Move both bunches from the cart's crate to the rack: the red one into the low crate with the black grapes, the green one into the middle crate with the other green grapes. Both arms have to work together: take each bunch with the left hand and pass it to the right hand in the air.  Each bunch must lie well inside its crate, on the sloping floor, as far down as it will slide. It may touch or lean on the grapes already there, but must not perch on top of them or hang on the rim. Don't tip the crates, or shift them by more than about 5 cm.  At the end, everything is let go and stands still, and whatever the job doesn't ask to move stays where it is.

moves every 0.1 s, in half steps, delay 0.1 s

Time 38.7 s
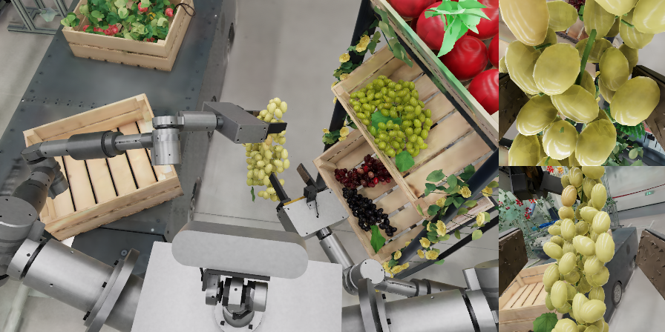C560 R518723376455494589585526545077e643734293 L515710400577553536441536572070e374708376

R445478591501498494500e449498590
R472484541e474498544
R495496507
hold
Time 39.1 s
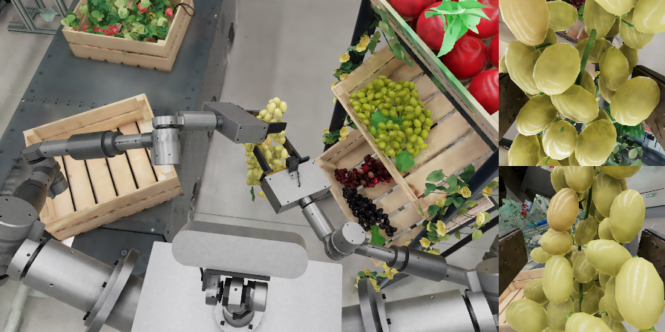C560 R510720391454495589586522546077e634734308 L515710401577553537441536572070e374708376

hold
hold
R500500500500500500460
R500498500500500500460
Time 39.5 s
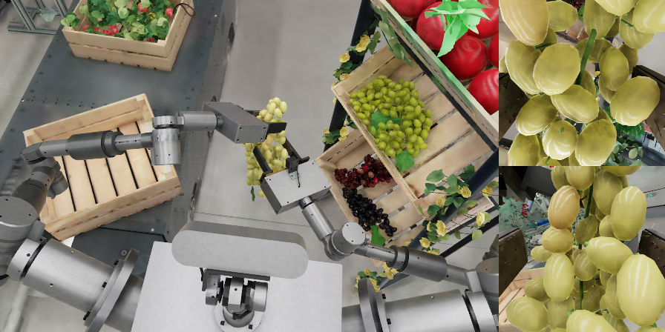C560 R510720391454495589586522546069e634734308 L515710401577553536441536572070e374708376

R500500500500500500460
R500500500502500498460
R500500500502500498460
R500500500500500498460
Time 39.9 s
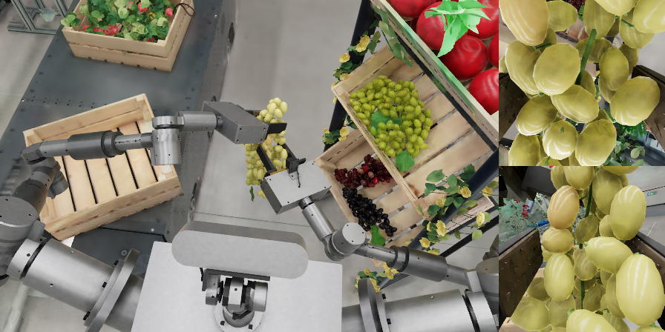C560 R510720390454495588585524546055e634734308 L515710400577553536441535573070e374708376

hold
hold
hold
hold
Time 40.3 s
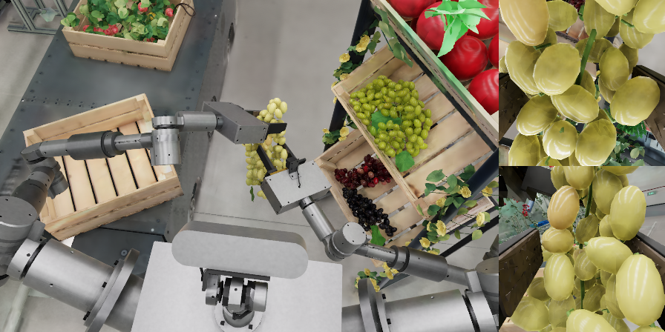C560 R510720390454495588585524546055e634734308 L515710400577553536441535573070e374708376

L500500500500500500514
L500500500500500500509
R500500502500500500460 L500500500500500500505
R500500500499500504460
